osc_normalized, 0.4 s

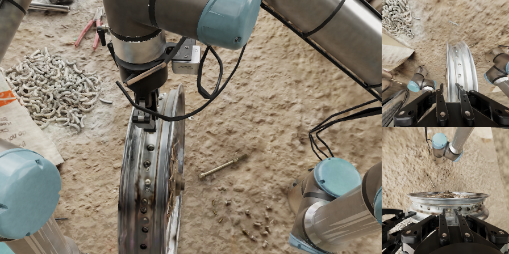R 107 23 487, -17 4 -98, -95 25 18, 26. L 233 28 428, -54 14 -83, -26 -97 0, 36. Camera -197 7 1051, 44 -9 -90, -19 -98 0

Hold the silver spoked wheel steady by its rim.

[-0.021, -0.001, -0.076, 0.000, 0.000, 0.000, 0.41, -0.004, 0.003, 0.002, -0.012, -0.010, 0.001, 1.00]
